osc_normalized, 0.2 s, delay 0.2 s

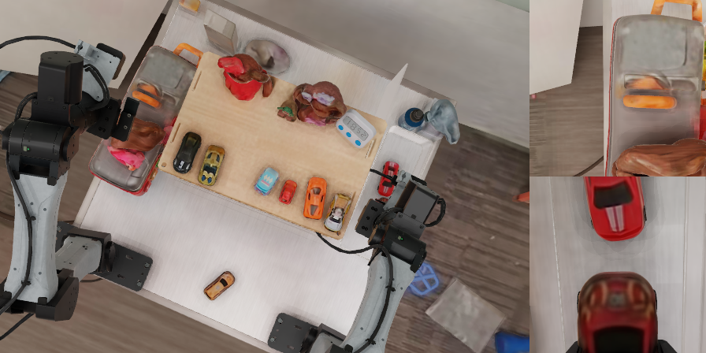R 275 -236 73, 22 9 -97, -4 -99 -11, 28. L 274 272 313, 46 -2 -89, -1 -100 1, 98. Camera 181 -43 1567, 5 2 -100, 38 -93 0

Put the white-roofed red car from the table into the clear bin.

[0.004, 0.000, -0.039, 0.003, -0.005, 0.001, 1.00, 0.000, 0.000, 0.000, 0.000, 0.000, 0.000, -1.00]
